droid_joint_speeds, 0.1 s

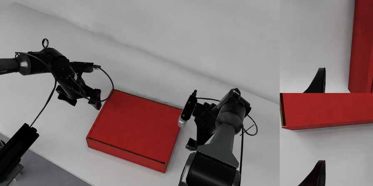R joints 1 96 -68 22 64 -101, 322 -215 128, 6 34 -94, 100 5 8, 99. L joints -24 86 -54 -10 49 -28, 266 144 118, 15 -22 -96, 13 -96 24, 87. Camera -201 -297 984, 54 28 -79, 46 -89 0

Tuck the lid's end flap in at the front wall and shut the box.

[0.01, 0.01, -0.01, -0.03, 0.01, 0.04, 0.00, 0.14, -0.17, 0.09, -0.01, 0.02, 0.14, 0.13]
